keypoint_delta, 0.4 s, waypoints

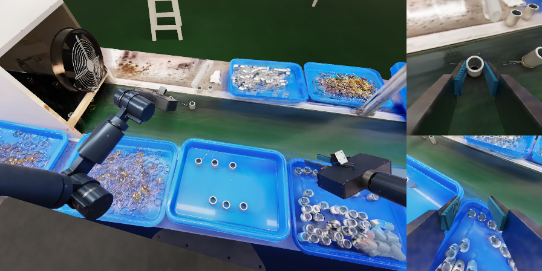R 363 566 264, -28 71 65, 92 0 39, 43. L -148 662 609, 31 71 63, 90 -1 -44, 25. Base. Head 14 57. Camera 675, 1 85 53, 100 -1 0

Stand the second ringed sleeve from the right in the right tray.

R501501500504500502496500498 L498496500494500503506500497 B500500500 E499499
